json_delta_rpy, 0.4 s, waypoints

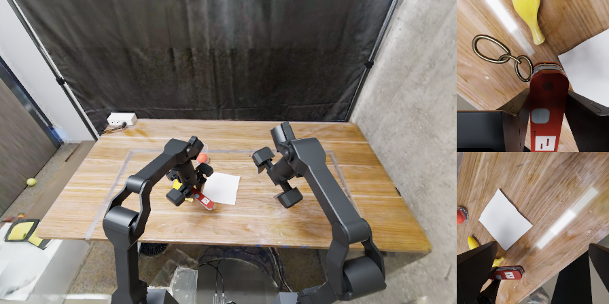R 327 -142 220, 29 21 -93, -78 -52 -36, 86. L 363 113 95, -2 -11 -99, 79 -61 5, 25. Camera -87 -27 790, 70 2 -71, 2 -100 -1

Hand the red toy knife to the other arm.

{"right": {"position": {"x": -0.2, "y": 0.2, "z": -0.4}, "rotation": {"roll": -0.4, "pitch": 0.0, "yaw": 0.0}}, "left": {"position": {"x": -0.1, "y": -86.1, "z": 36.5}, "rotation": {"roll": 0.7, "pitch": -7.5, "yaw": -10.2}, "grip": 0.00}}
